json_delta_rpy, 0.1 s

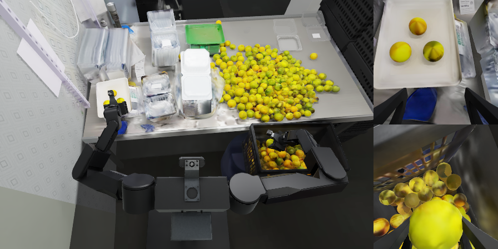R 339 -495 269, 18 32 -93, 91 -41 4, 50. L 501 403 419, 69 14 -71, 21 -98 0, 71. Camera -123 24 1403, 46 -1 -89, 0 -100 1

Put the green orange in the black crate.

{"right": {"position": {"x": -0.4, "y": -1.5, "z": -27.2}, "rotation": {"roll": 0.3, "pitch": 0.1, "yaw": -0.1}, "grip": 0.46}, "left": {"position": {"x": -1.0, "y": 0.2, "z": -0.3}, "rotation": {"roll": 0.4, "pitch": 0.4, "yaw": -0.3}, "grip": 0.72}}
